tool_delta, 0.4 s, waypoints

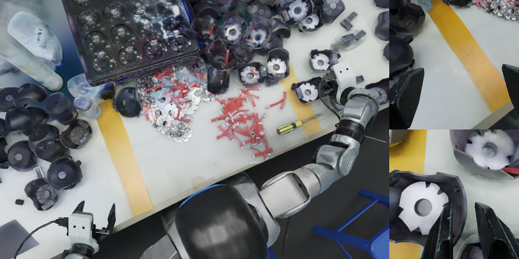R 394 919 296, -24 81 53, 92 1 39, 19. L -243 816 -53, 9 58 81, 99 0 -11, 72. Camera 958, 0 99 17, 100 0 0

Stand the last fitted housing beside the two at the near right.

R545499438500502500541 L500500500500500500501
